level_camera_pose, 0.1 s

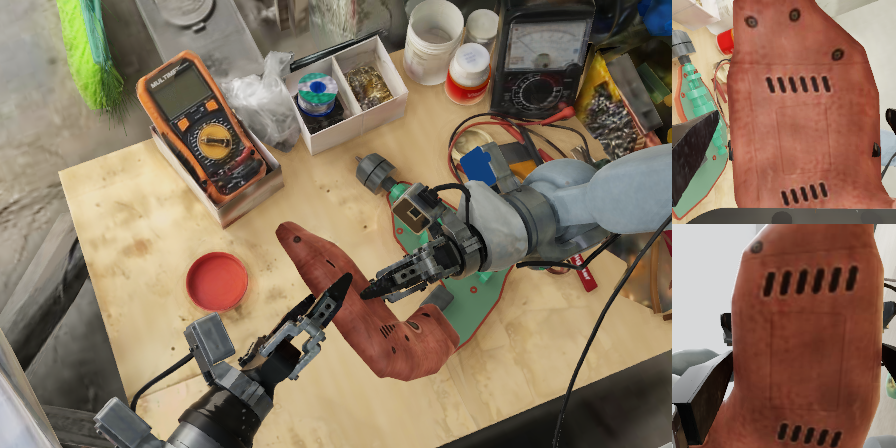R 10 786 208, -83 -27 -49, -34 94 5, 90. L -5 780 227, 56 16 81, 35 -93 -6, 101. Camera 1014, 0 94 35, 100 0 0
R503696302417473451466594505090 L499695307556516581535407494101

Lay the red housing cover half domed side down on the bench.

R503696302417473451466594505074 L500695309556516581536407494101
